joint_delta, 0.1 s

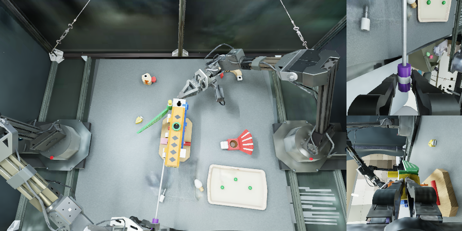R joints -46 35 10 90 81 133, 167 10 124, -64 76 -12, 10 -7 -99, 0. L joints -48 6 25 50 35 13, -269 90 138, -10 -67 -73, -8 -73 68, 17. Camera -146 29 828, 32 1 -95, 1 -100 0

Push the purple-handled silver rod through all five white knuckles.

L498497496491507506483
